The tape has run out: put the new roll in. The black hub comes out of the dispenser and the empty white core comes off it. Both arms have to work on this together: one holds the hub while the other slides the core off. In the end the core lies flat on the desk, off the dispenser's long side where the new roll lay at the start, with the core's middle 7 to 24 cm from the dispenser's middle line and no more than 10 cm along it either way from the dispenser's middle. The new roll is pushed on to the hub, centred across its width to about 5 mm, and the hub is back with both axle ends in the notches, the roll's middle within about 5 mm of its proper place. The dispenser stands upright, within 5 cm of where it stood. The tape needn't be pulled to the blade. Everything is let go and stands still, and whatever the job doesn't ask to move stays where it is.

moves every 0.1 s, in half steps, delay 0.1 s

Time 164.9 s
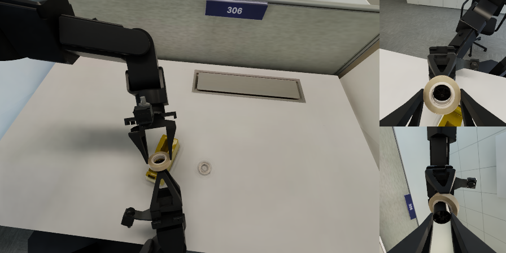C563 R484587269486443581510418444023e462599163 L483583272515549414401501483047e412531326

L498518510497500503500
L501514507489500500500
L503514508480496500500
L504520506476496500500
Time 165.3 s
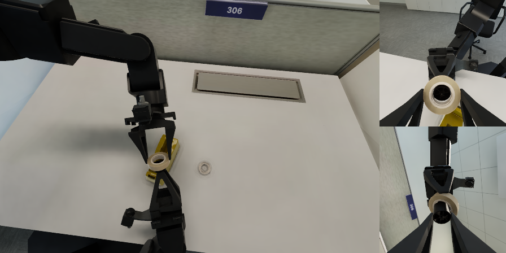C563 R484588269486444581510417444023e462599163 L482584272515543411401502485047e412532326

L506518501476496500500e510522492
L507518499478496501500e515514491
L504516500479498502500
L505514498478498501500
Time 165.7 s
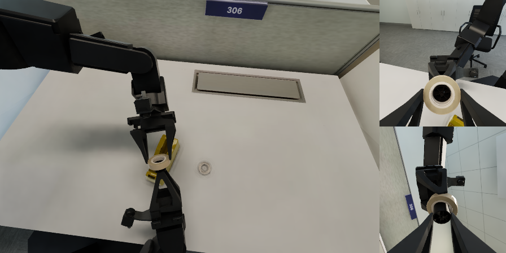C563 R484588269486443581510418444023e462599163 L483584272516525405401502484047e413536325

L507512494480498500500
L506510492482498501500
L506506492485500500500
L505506489488500501500e517502492
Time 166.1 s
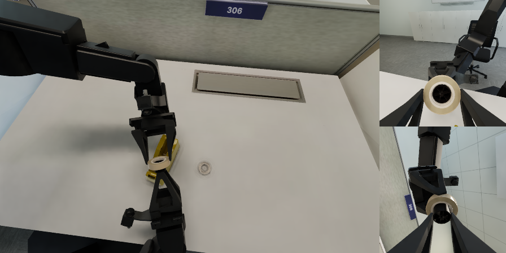C563 R484587269486443581509418444023e462599163 L483584271517513402401502483047e413539324

L506508492495500502500e516498494
L503508497
L505504498
L505504498
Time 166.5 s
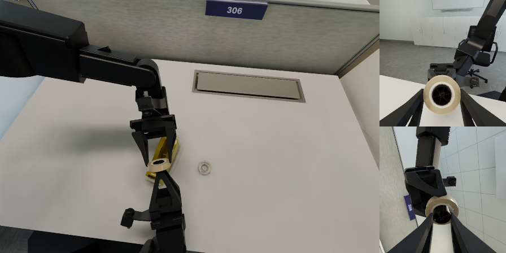C563 R484587269486443581509418443023e462599163 L483584270517508402401502483047e415539323

L505504498
L505506498
L503504499
hold
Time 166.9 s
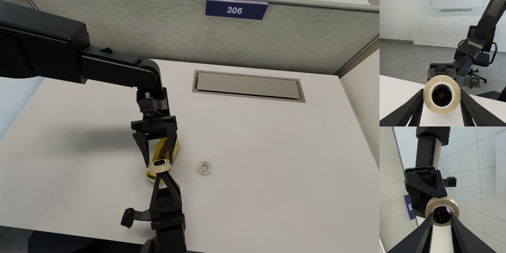C563 R484587269486443581509418443023e462599163 L483585270516508402401501484047e415539323

hold
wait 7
L501500503500498500517
L501500503500498500517
L501498503498500499511
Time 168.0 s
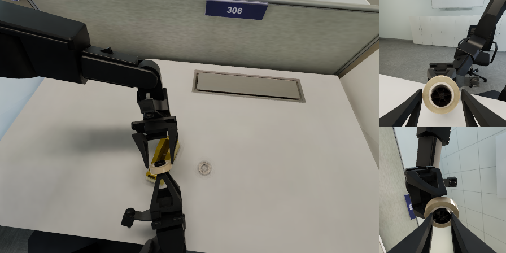C563 R484587269486443581509418444023e462599163 L483585270516509402401500484057e416539323

L501498503
L501502503
hold
R498498499495500498500 L502500501513500501500
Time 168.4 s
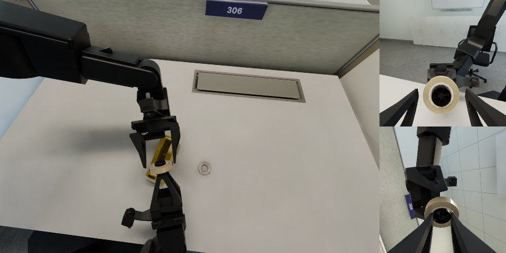C563 R484587269486443581509418444023e462599162 L483585270516508402401500484063e416539323

R498498499490500498500 L502500501524500504500
R494492495487498494500 L500488500531500503500
R494490495485498493500 L497484497536502503500
R490486498485498493500 L485488493536506503500
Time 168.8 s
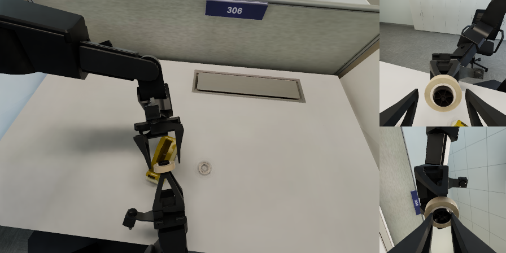C563 R486589269488451586509413451023e463599159 L486587270519528406402499480063e416536323

R490484498486498492500 L484490493536508503500
R488484497488496492500 L483490488535508505500e502440505
R489488495485496493500 L485490489537506506500
R488488497485498493500 L482494492540506505500
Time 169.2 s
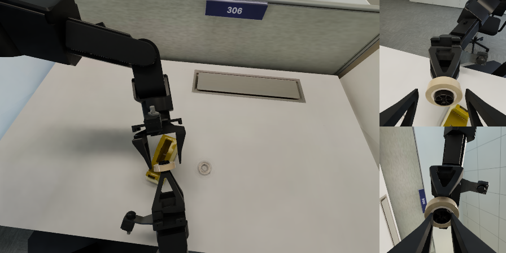C563 R486588269487462591508408462023e467597154 L486587270516553417402499481063e417527324

R489486495486498492500 L480496491537506506500
R488486497485496493500 L477494487534508507500
R488486497485496493500 L482494487537508506500
R488484497488498492500 L483494479534508507500
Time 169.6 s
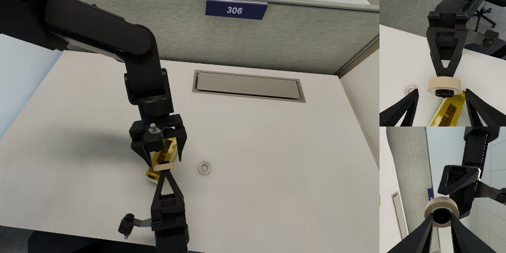C563 R486588269487474596506403474023e470595150 L486587272514575436402500479063e419516324

R487486499487496494500 L483496475534510507500
R487488499485496493500 L484498468534512507500
R491486496485498493500 L484496468534512507500
R491488496487498494500 L485496471532512508500
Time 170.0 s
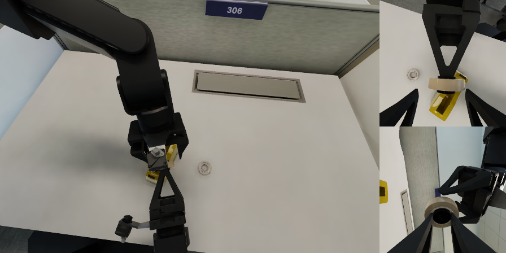C563 R486588269486486598504401486023e474592147 L486587273510590458402501478063e423508321

R488488497490496493500 L485496471527512508500
R489490500495496496500 L486498474515510505500e516492490
R492492499 L483498475504508502500e502504501
R492498499 L486500478496506500500
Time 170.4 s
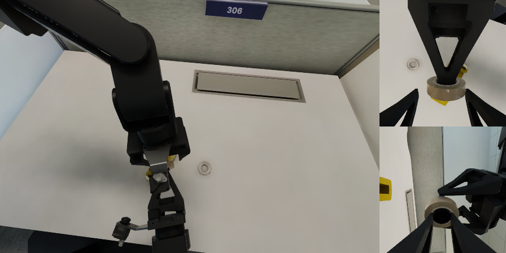C563 R486586269485492599502400492023e476590146 L486587273506597475402501481063e428503317

R492500499 L483502479497506503500
R492500499 L484502482497506501500
R492500499 L483502484497504501500
R495500498 L487502485
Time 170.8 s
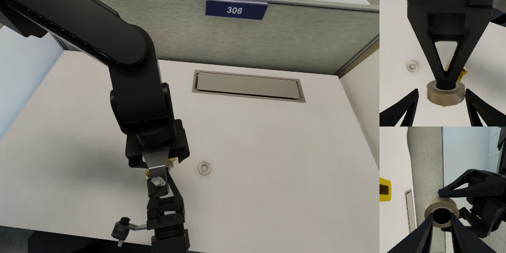C563 R486586269484492598502400492023e477590146 L486586272506597475402501481063e428503317

L494502493
hold
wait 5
L500500500500500500495
L500500500500500500495
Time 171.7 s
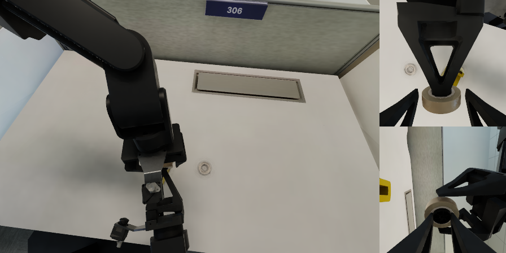C563 R485586269484492598501400492023e477590145 L484587269505596474401500483062e428503317

L500500500500500500490
L500500500500500500490
L500500500500500500490
L500500500500500500490
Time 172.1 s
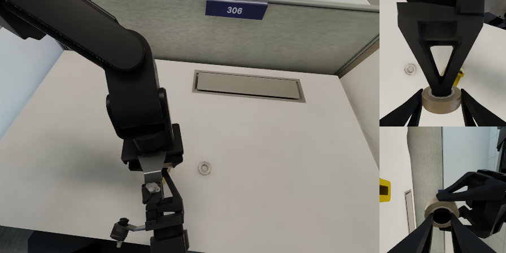C563 R485586269484492598501400492023e477590145 L484587269505596474401500483048e428503317

L498500499500500500490
L499500502500500500490
L500500500500502500495
L499500502500500500495
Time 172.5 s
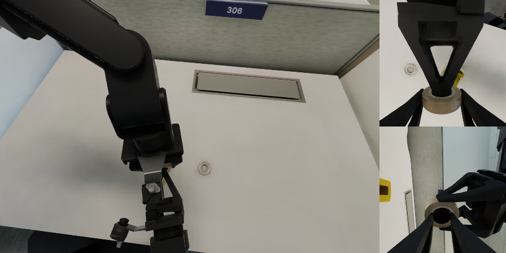C563 R485586269484492598501400492023e477590145 L484587269505596474401501483047e428503317

L502500501500500500495
L500500500500500500505
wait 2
R499500502500500500521
R500500500500500500521
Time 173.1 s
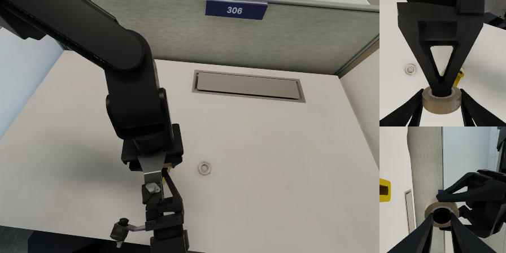C563 R485586269484492598501400492023e477590145 L484587269505596474401501483047e428503317

R500500500500500500514
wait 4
R501502492
R503502484
R508500468 L501498503494500499500
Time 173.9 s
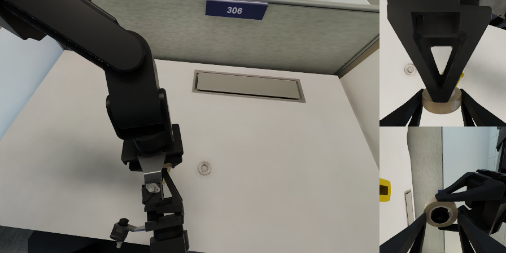C563 R485585268484492598501400492043e477590144 L484587269505596473401500483047e427504317

R506500457 L500498504490500498500
R505502445 L502502514488496497500
R506504437 L500508520487494499500
R506500459 L501508531496494500500
